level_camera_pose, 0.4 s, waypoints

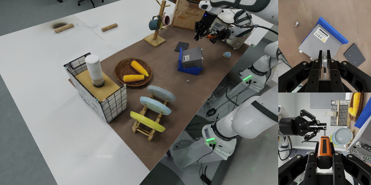R 574 504 853, -87 -11 -47, -10 99 -6, 25. L 433 482 783, -9 99 -4, -43 0 90, 13. Camera 743, 6 83 55, 100 -8 0
R644626463413489453490599494025 L608620446491599496457500590013

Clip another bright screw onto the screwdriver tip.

R644626463413489453490599495000 L611621448492600497460500592000
